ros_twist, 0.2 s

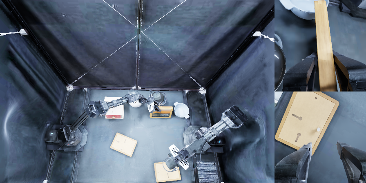R -161 -233 135, -19 30 -94, 82 57 1, 39. L 208 -184 99, -21 -79 -58, -94 1 33, 21. Camera -215 15 1235, 45 -2 -89, 1 -100 2

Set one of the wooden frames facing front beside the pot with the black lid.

right_twist: {linear: {x: 0.000, y: 0.000, z: 0.000}, angular: {x: 0.00, y: 0.00, z: 0.00}}
right_gripper: {position: 0.040}
left_twist: {linear: {x: 0.006, y: 0.001, z: -0.001}, angular: {x: 0.00, y: 0.00, z: 0.00}}
left_gripper: {position: 0.008}
